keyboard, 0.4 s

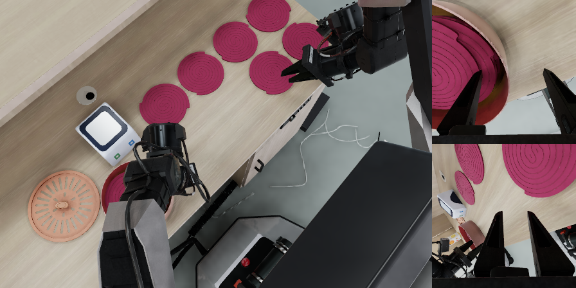R 175 774 426, -70 70 11, 69 71 -12, 26. L -95 815 173, -5 99 13, 95 0 30, 71. Camera 856, 0 95 31, 100 0 0

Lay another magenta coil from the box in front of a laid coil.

R> a36 r5 s32 q2 j2 x1 L> a1 r24 x1
